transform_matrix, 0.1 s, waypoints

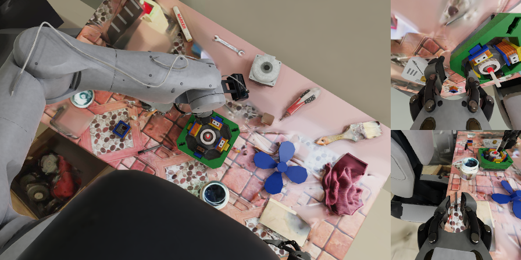R 170 -216 82, -9 93 -35, 100 9 0, 24. L 385 110 49, 0 0 -100, -66 -75 0, 43. Camera 198 8 1078, 13 8 -99, 54 -84 0
right matrix: -0.035 0.996 -0.085 0.170 0.344 0.092 0.934 -0.216 0.938 0.004 -0.346 0.082; gripper: 0.024
left matrix: 0.747 -0.664 0.001 0.385 -0.664 -0.747 -0.002 0.110 0.002 0.001 -1.000 0.049; gripper: 0.043

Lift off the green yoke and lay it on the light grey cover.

right matrix: -0.032 0.995 -0.090 0.170 0.347 0.096 0.933 -0.216 0.937 -0.002 -0.349 0.081
left matrix: 0.748 -0.664 0.000 0.383 -0.664 -0.748 0.002 0.110 -0.001 -0.002 -1.000 0.040
